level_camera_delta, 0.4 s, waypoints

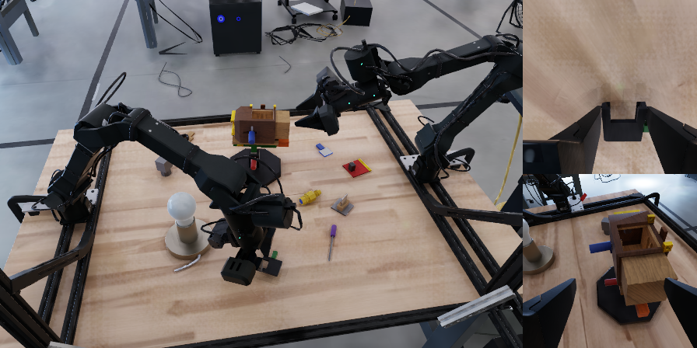R 95 511 751, -89 45 8, 12 7 99, 72. L 1 688 450, 26 96 -2, 38 -8 92, 35. Camera 726, 0 69 73, 100 0 0

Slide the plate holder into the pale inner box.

R491481456492515507501 L500462515509499491465
